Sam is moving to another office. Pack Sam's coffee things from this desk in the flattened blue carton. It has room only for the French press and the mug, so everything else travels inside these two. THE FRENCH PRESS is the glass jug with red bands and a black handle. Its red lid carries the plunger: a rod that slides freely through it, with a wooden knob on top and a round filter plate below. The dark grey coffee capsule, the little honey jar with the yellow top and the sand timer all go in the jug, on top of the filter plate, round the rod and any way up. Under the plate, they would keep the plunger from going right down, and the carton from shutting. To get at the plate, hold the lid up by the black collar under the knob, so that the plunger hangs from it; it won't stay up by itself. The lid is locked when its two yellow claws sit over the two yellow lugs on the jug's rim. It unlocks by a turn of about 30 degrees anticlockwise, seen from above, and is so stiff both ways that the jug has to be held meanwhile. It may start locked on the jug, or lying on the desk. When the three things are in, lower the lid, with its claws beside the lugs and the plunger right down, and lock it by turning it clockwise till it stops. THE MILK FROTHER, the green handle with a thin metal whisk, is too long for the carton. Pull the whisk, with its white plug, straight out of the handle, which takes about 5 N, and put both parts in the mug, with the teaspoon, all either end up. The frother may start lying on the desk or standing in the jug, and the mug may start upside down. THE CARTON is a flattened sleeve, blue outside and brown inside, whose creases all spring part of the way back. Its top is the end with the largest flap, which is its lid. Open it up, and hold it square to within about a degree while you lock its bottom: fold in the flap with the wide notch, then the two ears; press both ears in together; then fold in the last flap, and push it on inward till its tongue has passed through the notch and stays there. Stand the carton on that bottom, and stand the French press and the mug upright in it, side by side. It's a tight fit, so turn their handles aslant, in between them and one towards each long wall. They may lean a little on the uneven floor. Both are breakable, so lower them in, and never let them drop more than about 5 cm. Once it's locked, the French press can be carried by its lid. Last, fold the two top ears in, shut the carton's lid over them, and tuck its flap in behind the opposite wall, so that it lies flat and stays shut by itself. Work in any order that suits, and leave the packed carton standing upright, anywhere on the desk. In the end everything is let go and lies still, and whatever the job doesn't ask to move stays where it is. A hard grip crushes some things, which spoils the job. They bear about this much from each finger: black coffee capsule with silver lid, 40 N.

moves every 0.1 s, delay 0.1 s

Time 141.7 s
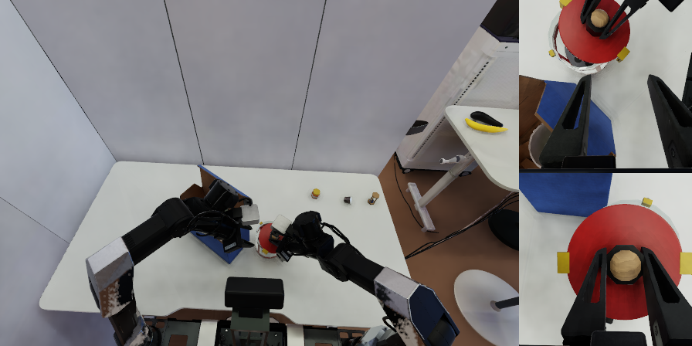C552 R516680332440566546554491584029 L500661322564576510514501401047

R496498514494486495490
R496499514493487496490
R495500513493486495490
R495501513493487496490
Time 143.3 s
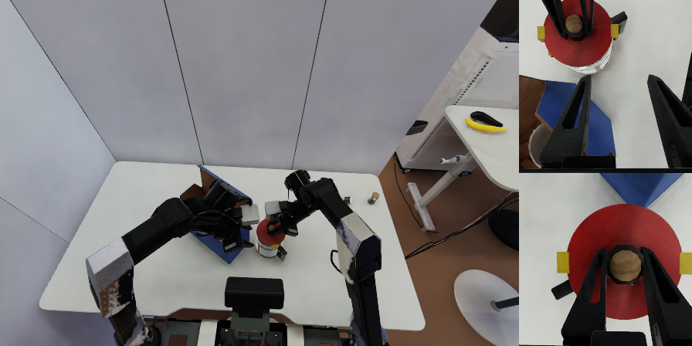C552 R514683336438577488484503599028 L500661322564576510514501401047

R498493501
R498494501
R498494501
R498494500
R498495500
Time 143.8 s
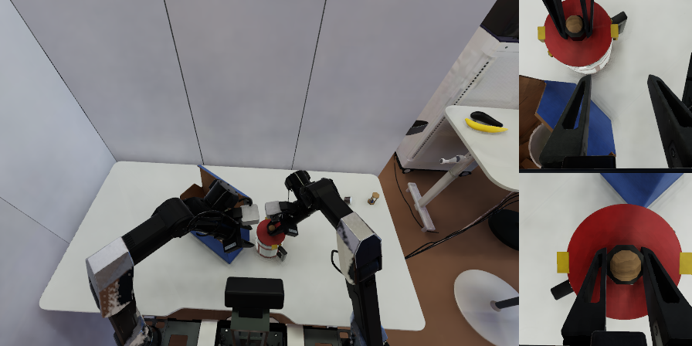C552 R514683336437577488484502599028 L500661322564576510514501401047

R499497500
hold
hold
hold
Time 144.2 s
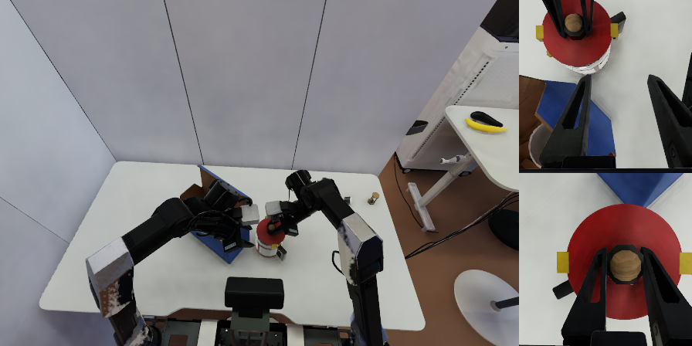C552 R514682336437577489484501599028 L500661322564576510514501401047

hold
R499501500500493500490
R498502500500487500490
R497509502498492499490
R498517504496498498490
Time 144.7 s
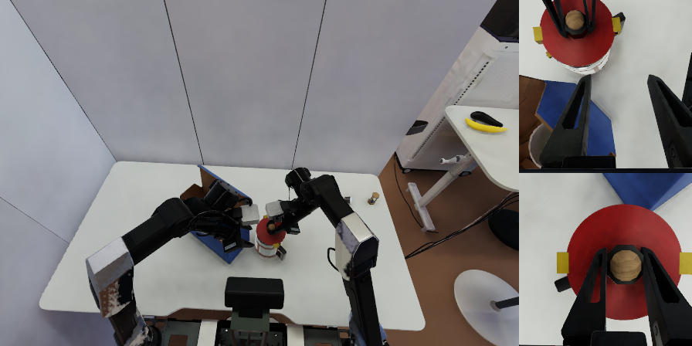C552 R513679336437576485473497596028 L500661322564576510514501401047

R500517502497499498490
R501513500
R501507500
R502504499
